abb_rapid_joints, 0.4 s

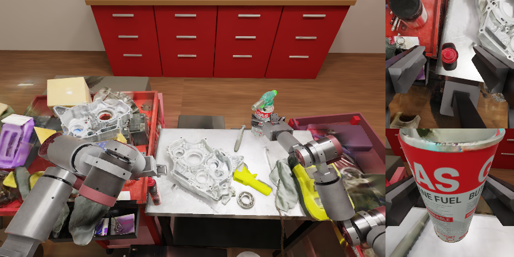R joints 144 -79 -101 -78 2 66 19, 694 -219 154, 90 11 -42, 12 -99 1, 66. L joints -4 81 -26 -109 -81 123 -121, 368 219 183, 37 7 -93, 19 -98 1, 58. Camera -7 45 857, 66 4 -75, 4 -100 -1
T_ROB_R: MoveAbsJ [144.0,-79.3,-100.6,-78.2,1.7,65.9,19.1], vmax, fine, tool0;
T_ROB_R: g_MoveTo 66.2;
T_ROB_L: MoveAbsJ [-4.3,81.4,-26.4,-108.6,-80.8,122.7,-120.7], vmax, fine, tool0;
T_ROB_L: g_MoveTo 58.2;

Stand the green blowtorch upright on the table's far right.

T_ROB_R: MoveAbsJ [138.6,-72.4,-96.1,-82.2,0.3,66.6,21.5], vmax, fine, tool0;
T_ROB_R: g_MoveTo 49.6;
T_ROB_L: g_MoveTo 59.9;
